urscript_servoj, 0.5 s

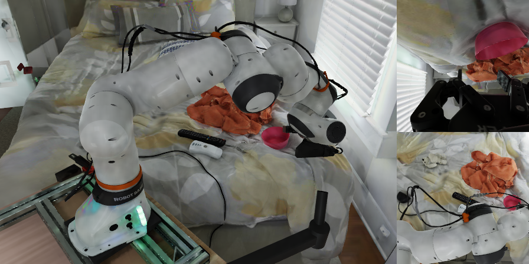R joints -33 65 25 -81 63 140 -128, 774 -39 97, 52 69 -51, -79 61 2, 66. Camera -284 -615 825, 56 62 -55, 74 -67 0
servoj([-0.5830, 1.1263, 0.4420, -1.4132, 1.0928, 2.4418, -2.2388])
rq_move(64)

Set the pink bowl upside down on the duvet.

servoj([-0.5703, 1.1364, 0.4458, -1.4019, 1.0847, 2.4248, -2.2451])
rq_move(63)
